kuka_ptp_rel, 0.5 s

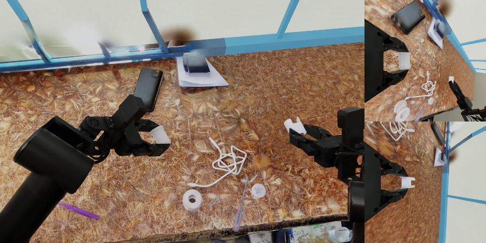R joints -15 -21 3 -110 4 65 41, 563 -238 47, 65 36 -67, 48 -88 -1, 43. L joints -6 34 -11 -128 3 67 -46, 450 154 43, 44 -53 -73, -76 -65 1, 60. Camera 165 22 740, 45 11 -89, 23 -97 0

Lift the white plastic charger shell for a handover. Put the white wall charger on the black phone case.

R: PTP_REL {A1 -9.84, A2 -6.15, A3 14.50, A4 2.14, A5 -3.30, A6 -6.26, A7 13.77}
R: GRIP(0.0)
L: PTP_REL {A1 -21.66, A2 -0.31, A3 -5.19, A4 27.61, A5 -0.54, A6 -7.90, A7 -5.64}
L: GRIP(19.4)
